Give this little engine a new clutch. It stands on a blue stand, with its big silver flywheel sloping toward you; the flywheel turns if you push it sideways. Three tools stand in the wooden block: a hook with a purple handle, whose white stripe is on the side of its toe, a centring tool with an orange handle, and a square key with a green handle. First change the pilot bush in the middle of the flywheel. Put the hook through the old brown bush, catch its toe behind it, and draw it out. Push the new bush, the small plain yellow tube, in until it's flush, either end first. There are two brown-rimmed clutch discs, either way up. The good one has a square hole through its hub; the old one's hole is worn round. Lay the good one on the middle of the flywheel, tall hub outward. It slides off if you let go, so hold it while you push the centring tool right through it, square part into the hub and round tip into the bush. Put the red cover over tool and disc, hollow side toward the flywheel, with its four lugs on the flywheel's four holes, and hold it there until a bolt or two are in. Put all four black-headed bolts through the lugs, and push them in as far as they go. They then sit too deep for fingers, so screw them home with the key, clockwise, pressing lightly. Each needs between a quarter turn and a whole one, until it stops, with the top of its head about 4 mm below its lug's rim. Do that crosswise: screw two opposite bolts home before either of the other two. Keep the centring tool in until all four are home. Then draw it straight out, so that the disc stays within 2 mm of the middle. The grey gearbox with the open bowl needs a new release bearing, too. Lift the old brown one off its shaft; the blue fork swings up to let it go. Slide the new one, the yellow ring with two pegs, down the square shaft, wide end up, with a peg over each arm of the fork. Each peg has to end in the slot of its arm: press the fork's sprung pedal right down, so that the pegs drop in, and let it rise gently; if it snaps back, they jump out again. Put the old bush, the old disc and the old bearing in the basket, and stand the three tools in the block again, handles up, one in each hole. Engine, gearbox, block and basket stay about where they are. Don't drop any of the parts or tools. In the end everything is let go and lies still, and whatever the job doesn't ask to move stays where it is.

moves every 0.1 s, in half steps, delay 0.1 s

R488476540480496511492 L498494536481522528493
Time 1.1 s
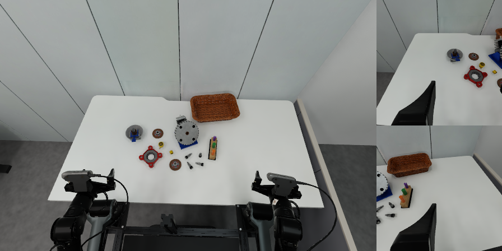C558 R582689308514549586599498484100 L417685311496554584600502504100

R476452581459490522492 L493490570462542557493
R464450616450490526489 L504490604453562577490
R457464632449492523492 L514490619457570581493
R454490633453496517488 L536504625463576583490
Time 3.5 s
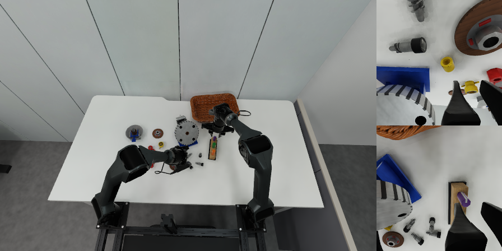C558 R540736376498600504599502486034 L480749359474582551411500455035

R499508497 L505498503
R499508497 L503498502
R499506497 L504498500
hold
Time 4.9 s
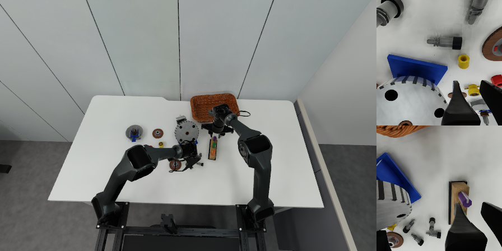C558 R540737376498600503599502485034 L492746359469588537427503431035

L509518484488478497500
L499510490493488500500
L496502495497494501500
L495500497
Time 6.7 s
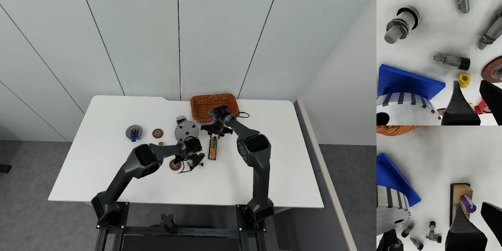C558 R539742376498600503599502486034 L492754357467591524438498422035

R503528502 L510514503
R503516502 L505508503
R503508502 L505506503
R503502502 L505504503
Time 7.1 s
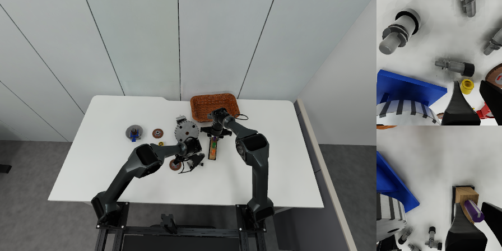C558 R539745376498600503599502486034 L493755357468592524438499422035

R504500500 L505504503
R504500500 L503504502
R504500500
R503500502
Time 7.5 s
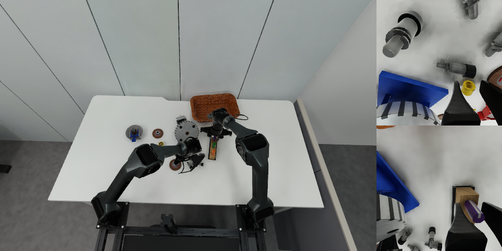C558 R539745376498600503599502486034 L494755357469592525437500422035

hold
hold
hold
R502500501500500500466 L498500499500500500466
R502500501500500500465 L500500500500500500466
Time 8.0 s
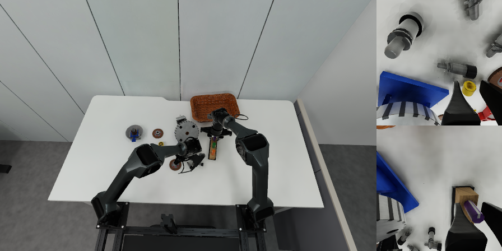C558 R539745376498600503599502487019 L494755358469592525437500422020

R502500501500500500481 L500500500500500500481
R502500501500500500486 L500500500502500501484
R500500500500500500486 L498500499500500500484
R500500500500500500486 L500500500500500500484
L498472499
L497442498
L485438505513490478490
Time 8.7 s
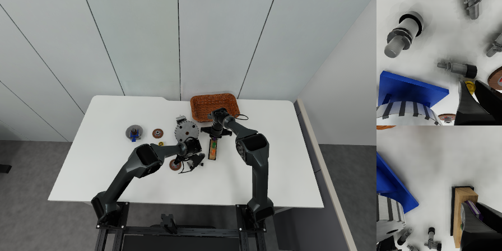C558 R539745376498600503599502486014 L493753358469592525437500422017

L475446511526482452490
R498474499 L480474502529472427490
R496448495 L493492496528468410490
R495428497 L513498482513466399490
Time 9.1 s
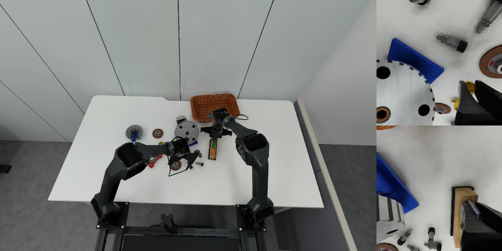C558 R539744376498600503599502486014 L487748357494594535452528417017

R497412498 L528496472502468394490
R486408501513494498490 L536482454487472395490
R484434500513494498490 L533476464488480426490
R475434499521490496490 L534470446478484427490
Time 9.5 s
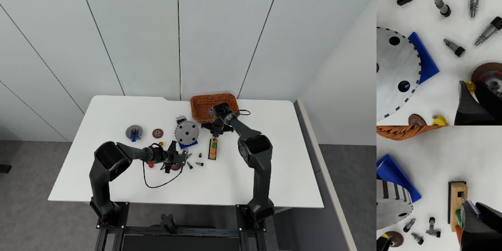C558 R539733377499600506599501488014 L489749350535587534486541410017

R441440493542476495490 L540472424466484424490
R406440487564460494490 L545476399448482414490
R375444473571448502490 L544478401442484422490
R363444464568444510490 L542480409440488428490
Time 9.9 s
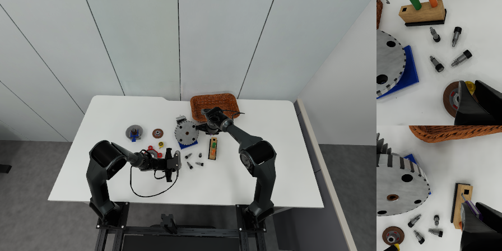C558 R527726374500595532600497508014 L495747335566573520509519402017

R372448453556444519490 L529504443460492453490
R383454447547446523490 L521526473480496474490
R416478474529464517490 L511530497495496488490
R445498503516484512490 L505522507501496494490
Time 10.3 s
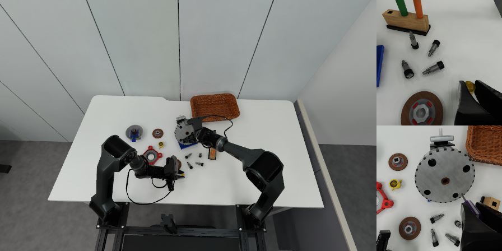C558 R509721366479582553593500537014 L498751326578562509513498401017

R471506518508496507490 L506506510503496495490
R484510516 L507496511503498495490
R486506515 L507494511503498495490
R488502516 L506492510
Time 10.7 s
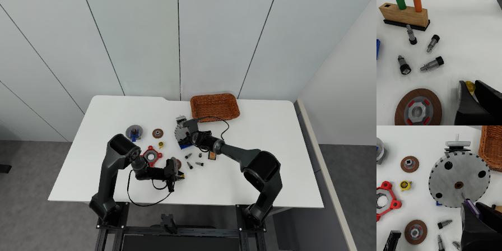C558 R506724368477581554592500539014 L498753326578562510514498401017

R490498513 L507492509
R493496508 L506492510
R494492506 L507494509
R494492506 L505496507
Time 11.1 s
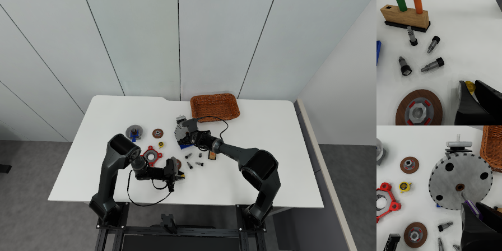C558 R506724369477581554592500539014 L498752327579561510514499401017

R494492506 L502498504
R494492506
R495494504
R497498501
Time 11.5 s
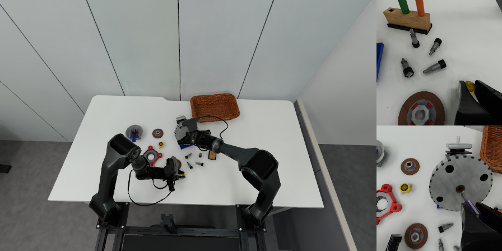C558 R505724369476580555592501539014 L499752328579560511514499401017

R500498500
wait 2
R501502503498498499490
R501502503
R499506506
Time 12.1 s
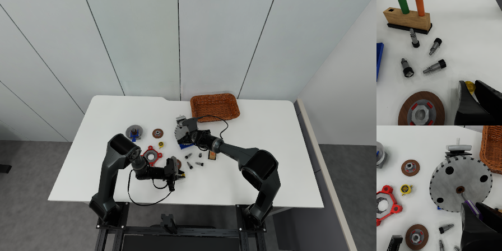C558 R505723370476580555592501539014 L499752328579560511514499401017

R498510508
R495512509
R495512509
R496508507
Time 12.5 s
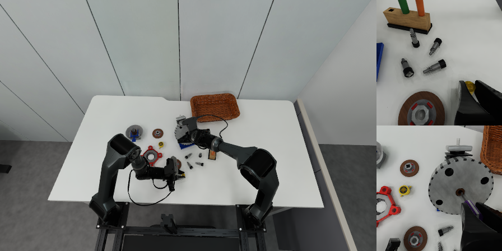C558 R505725372476580554592501539014 L499752328579560511514499401017

R498506503
R498502503
R498502503
R496504502505498503490
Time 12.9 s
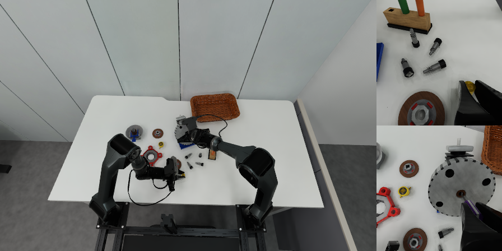C558 R504725372476580554592501539014 L499752328579560511514499401017

R495508501510498506490
R495512501514498508490
R496514500517498507490
R497508498511500504490
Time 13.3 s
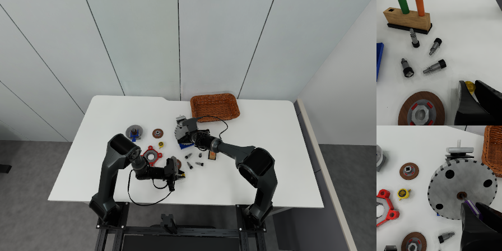C558 R504727373473576559592502539014 L499752328579560511514499401017

R497508501510500503490
R497510501510500503490
R499512502511500504490
R499512502511500504490
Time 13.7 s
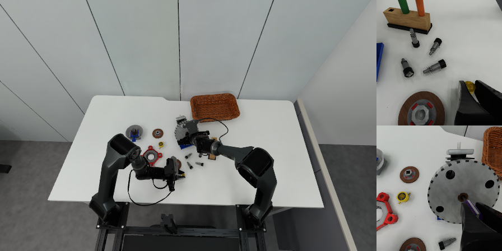C558 R504729374471571564592502539015 L499752328579560511514499401017

R499510506508500502490
R498506511
R499506506
R501504503
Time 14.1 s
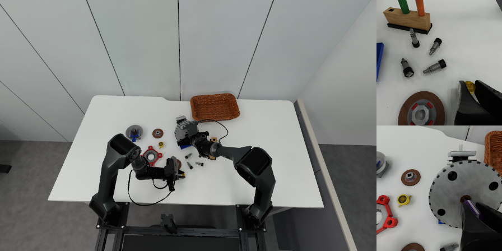C558 R503730375469569566591503540015 L499752328579560511514499401017

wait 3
R501496505 L500502500
R502494508501502498490 L502506501
R502492508 L502506501
R501492505 L502506501
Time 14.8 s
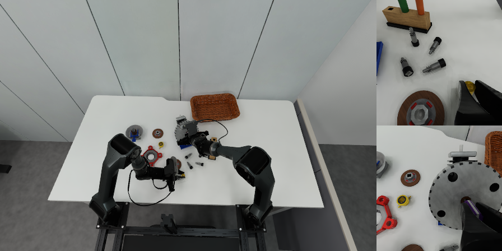C558 R503730375469569565591502541015 L498753327579561511514499401017

R502490501 L503502502
R502486497 L502500504
R503480490 L502500504
R509474484 L502500504
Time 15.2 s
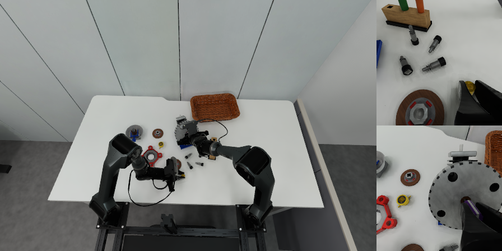C558 R503730375470570565592502540015 L498753327579561511515499401017

R512468479
R511466477
R511466477
R511466474
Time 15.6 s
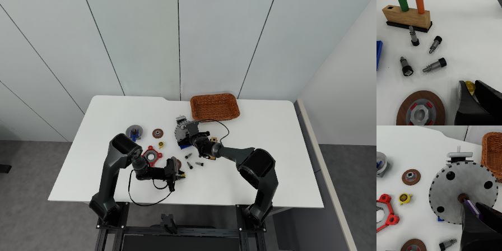C558 R504726372470570565592502540015 L499753328579560511514499401017

R508472482
R507484488
R507492492
R507494492
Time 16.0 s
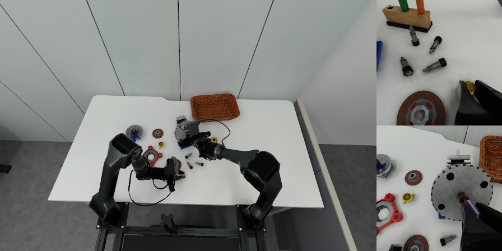C558 R504724371470569566592502540015 L499753328579560511515499401017

R506494494
R506494494
R505494496
R504496498
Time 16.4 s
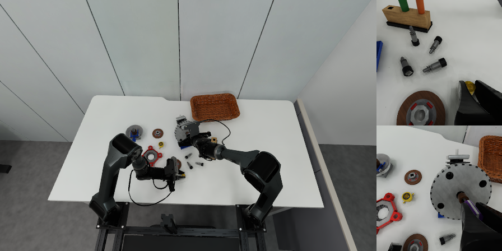C558 R505723370470569566592502540015 L499753328579560511515499401017

hold
hold
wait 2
L500500500500500500516
L500500500500500500516
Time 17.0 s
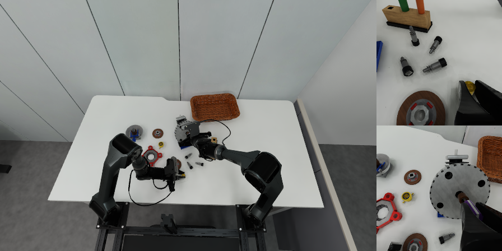C558 R505723370471569566592501539015 L499753328579560511515499401019

L500500500500500500512
hold
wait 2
R512486495498500499490 L490478497
R524470491 L482456494
